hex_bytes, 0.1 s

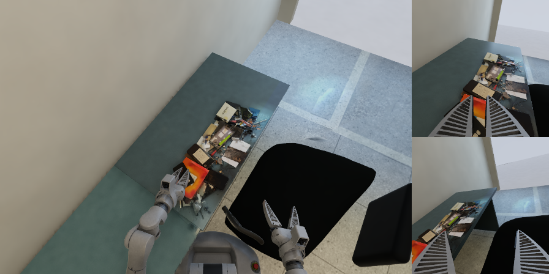R 288 1050 268, 2 38 92, 95 27 -13, 119. L -115 1093 441, 28 50 82, 96 -11 -27, 22. Camera 1279, -1 87 50, 100 1 0

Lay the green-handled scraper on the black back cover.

80080080080080080002B82384C8A17C87D5847D13
